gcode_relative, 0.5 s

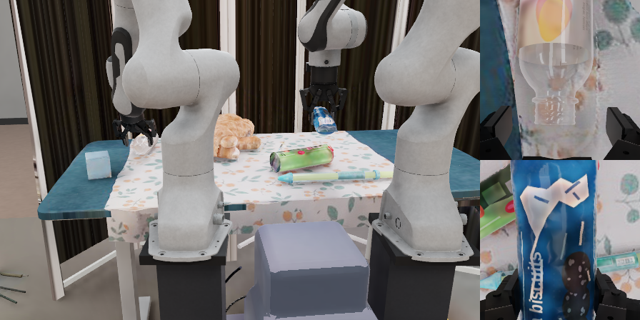R 373 -97 178, 1 -1 -100, -4 -100 1, 48. L 546 497 58, 40 -1 -91, -4 -100 0, 73. Camera -906 119 458, 95 2 -30, 2 -100 -1

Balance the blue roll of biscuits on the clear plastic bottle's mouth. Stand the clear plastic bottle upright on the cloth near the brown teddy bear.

T1 G91 G1 X0.0 Y0.0 Z0.0 A0.0 B0.0 C0.0 S36.1
T2 G91 G1 X-6.5 Y-3.1 Z-9.8 A0.0 B0.0 C0.0 S72.6
